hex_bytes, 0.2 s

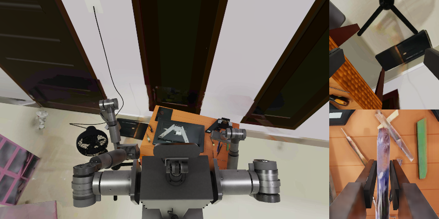R 363 1297 576, 10 95 29, 95 0 -32, 13. L -385 1262 655, 1 100 -1, -73 2 68, 80. Camera 1380, -2 84 54, 100 2 0

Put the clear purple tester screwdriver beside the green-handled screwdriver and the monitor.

81C7F47BD7FD7F7803EC1800800800800800800000
